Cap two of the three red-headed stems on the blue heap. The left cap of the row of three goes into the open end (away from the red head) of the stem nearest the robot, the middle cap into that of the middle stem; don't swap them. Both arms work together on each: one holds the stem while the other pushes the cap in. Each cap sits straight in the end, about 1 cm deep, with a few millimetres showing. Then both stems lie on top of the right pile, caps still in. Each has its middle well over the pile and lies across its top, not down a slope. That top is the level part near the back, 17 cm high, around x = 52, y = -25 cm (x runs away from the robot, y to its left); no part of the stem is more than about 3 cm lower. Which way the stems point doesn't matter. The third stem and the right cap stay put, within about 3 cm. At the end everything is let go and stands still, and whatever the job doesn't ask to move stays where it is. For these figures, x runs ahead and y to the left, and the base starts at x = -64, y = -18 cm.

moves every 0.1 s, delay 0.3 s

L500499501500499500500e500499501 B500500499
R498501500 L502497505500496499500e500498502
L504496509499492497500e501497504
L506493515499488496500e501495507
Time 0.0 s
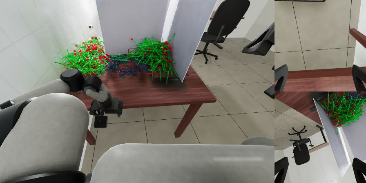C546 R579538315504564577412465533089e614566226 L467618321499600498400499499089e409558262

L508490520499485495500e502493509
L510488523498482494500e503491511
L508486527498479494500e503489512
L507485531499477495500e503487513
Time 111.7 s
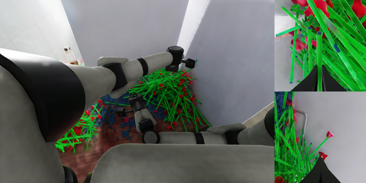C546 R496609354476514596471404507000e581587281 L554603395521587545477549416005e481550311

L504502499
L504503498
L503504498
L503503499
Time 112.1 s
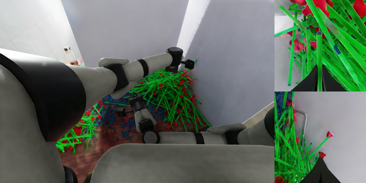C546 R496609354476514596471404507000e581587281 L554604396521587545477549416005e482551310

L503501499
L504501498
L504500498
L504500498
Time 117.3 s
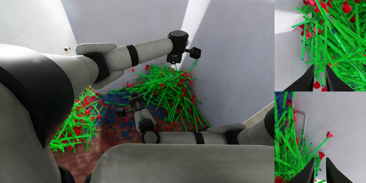C546 R496609354476514596471404507015e581587281 L550583386521586546477551417016e470542311

L500501498
hold
hold
hold
hold
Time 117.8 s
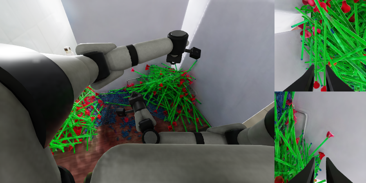C546 R496609354476514596471404507015e581587281 L550583386521586546477550416016e470542311

hold
hold
hold
hold
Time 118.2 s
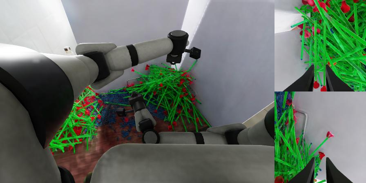C546 R496609354476514596471404507015e581587281 L550583386521587545477550416016e470542311

hold
hold
hold
hold
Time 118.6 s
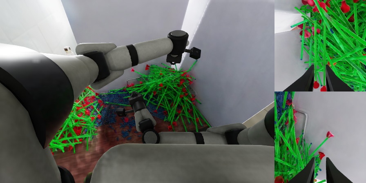C546 R496609354476514596471404507015e581587281 L550584386521587545477550416016e470542311

hold
hold
hold
hold
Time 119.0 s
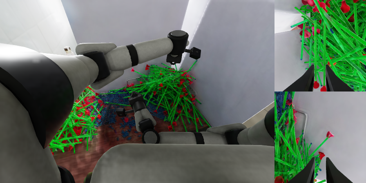C546 R496609354476514596471404507015e581587281 L550584386521587545477550416016e470542311

done
